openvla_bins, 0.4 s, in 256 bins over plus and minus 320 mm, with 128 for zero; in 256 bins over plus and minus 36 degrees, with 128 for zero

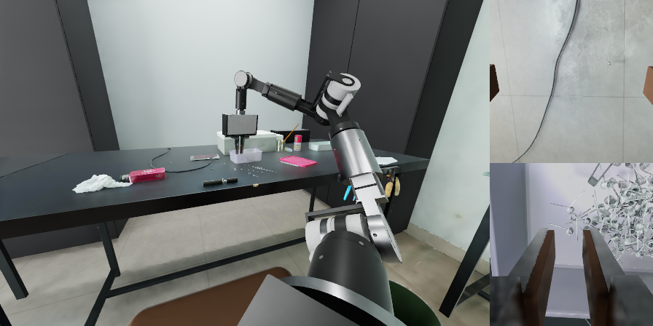R -24 -44 729, -4 94 34, 88 -12 46, 14. L -612 337 -105, -25 88 40, 94 13 31, 74. Base. Head -56 17. Camera 208, 0 -96 -29

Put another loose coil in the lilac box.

128 126 127 128 129 129 42 128 128 128 128 128 128 255 128 128 128 128 128
